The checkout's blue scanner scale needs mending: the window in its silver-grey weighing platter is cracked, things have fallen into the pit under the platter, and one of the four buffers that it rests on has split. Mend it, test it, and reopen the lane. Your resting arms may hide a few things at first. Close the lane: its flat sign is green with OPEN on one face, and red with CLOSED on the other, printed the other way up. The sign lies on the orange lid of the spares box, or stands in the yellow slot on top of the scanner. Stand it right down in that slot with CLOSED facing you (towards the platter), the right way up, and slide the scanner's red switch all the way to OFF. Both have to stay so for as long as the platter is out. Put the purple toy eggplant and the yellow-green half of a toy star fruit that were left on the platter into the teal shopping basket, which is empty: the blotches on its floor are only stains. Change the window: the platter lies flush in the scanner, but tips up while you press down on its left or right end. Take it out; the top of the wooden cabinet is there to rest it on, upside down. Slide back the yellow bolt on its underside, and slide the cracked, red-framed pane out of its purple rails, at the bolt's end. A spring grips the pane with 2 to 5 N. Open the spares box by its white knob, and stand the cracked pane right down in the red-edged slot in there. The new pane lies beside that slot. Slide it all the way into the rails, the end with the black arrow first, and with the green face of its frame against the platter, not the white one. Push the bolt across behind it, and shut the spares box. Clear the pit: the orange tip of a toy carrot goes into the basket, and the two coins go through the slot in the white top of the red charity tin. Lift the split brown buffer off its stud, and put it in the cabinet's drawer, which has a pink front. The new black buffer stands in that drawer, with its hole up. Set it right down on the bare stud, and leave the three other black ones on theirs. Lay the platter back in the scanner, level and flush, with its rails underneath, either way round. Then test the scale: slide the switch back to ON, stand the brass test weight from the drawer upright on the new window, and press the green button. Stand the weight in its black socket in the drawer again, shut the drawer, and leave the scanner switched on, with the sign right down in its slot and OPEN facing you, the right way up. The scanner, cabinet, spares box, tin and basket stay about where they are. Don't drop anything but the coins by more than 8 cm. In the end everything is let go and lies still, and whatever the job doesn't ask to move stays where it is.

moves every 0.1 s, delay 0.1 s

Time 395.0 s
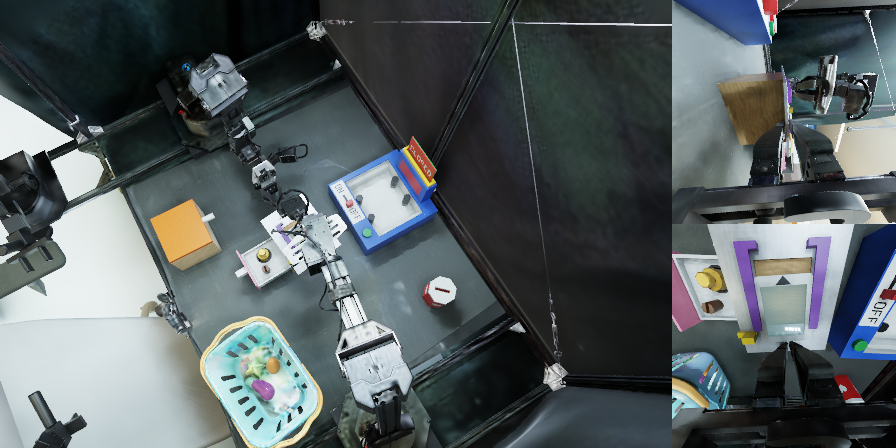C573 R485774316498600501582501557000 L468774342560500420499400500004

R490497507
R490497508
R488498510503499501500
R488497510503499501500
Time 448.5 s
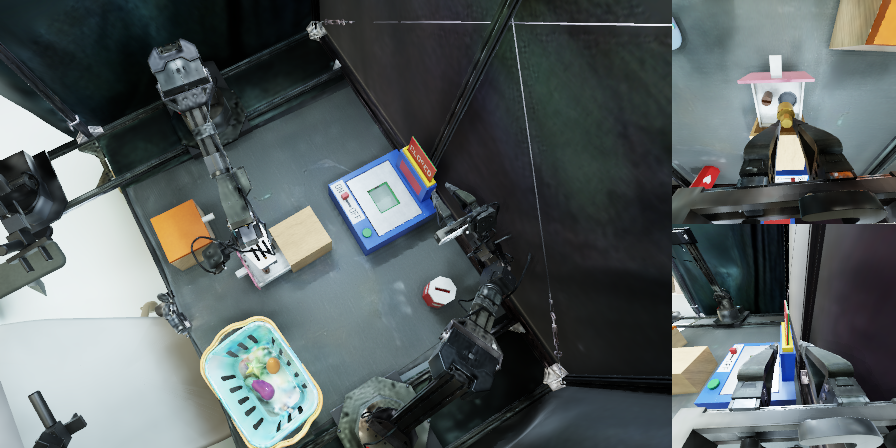C573 R557749348451501587587500549029 L454777320499600497445502584018

L495514503
L495512503
L495510503
L496509504
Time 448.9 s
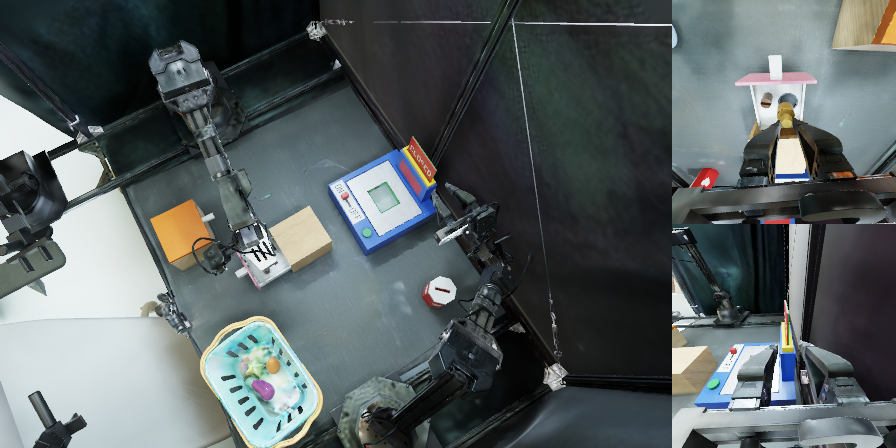C573 R557749348451501587587500549029 L454778320499600497445502584018

L495509504
L495508503
L496508503
L497506503
L498504502
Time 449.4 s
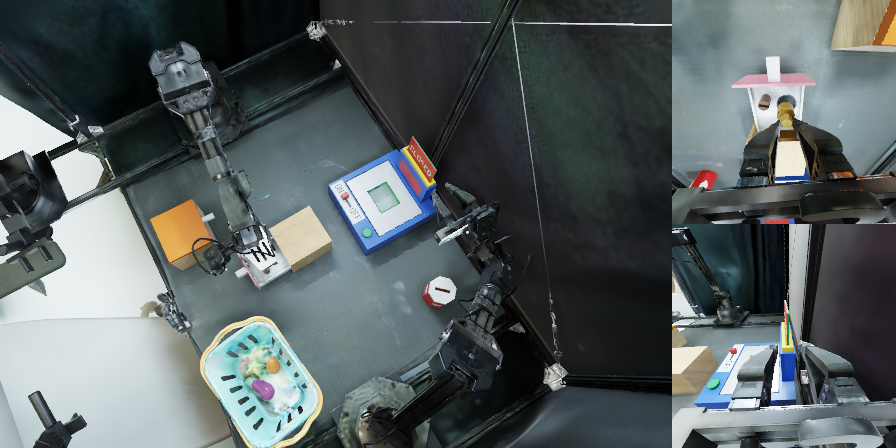C573 R557749348451501587587500549029 L453780320499600499446500584018

hold
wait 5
L499501500
L499502499
L499503500
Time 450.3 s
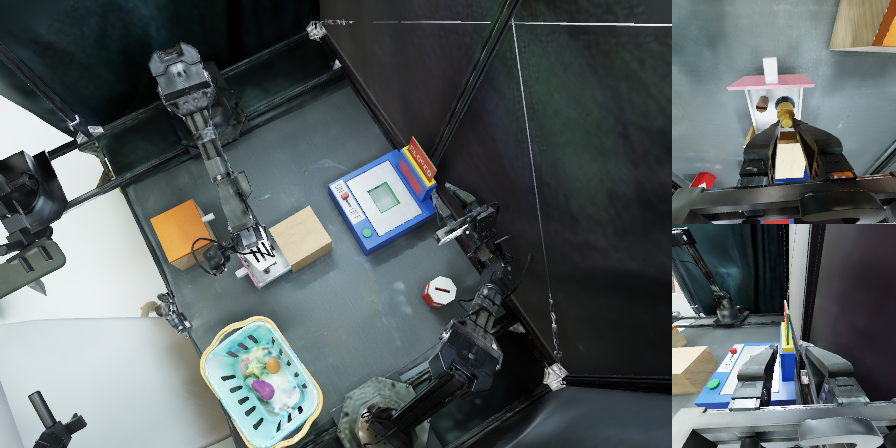C573 R557749348451501587587500549029 L453780321498600499446500584018

L499504500
L499503500
hold
hold
